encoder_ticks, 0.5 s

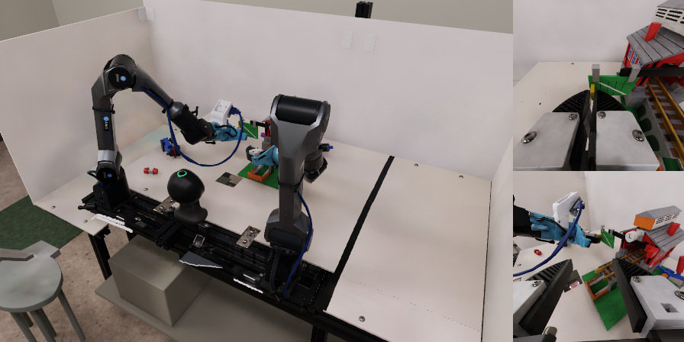R joints 6 86 -22 -64 -59 29, 284 -63 277, 48 84 -25, 87 -50 -1, 70. L joints -50 101 -43 -73 -47 39, 389 96 238, 91 3 -42, 3 -100 -1, 5. Camera -543 -509 840, 71 40 -57, 49 -87 0
2112,3023,1800,1316,1378,2378,70,1477,3198,1559,1219,1515,2497,5

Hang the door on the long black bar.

2112,3023,1800,1316,1378,2378,70,1471,3203,1548,1211,1513,2502,0
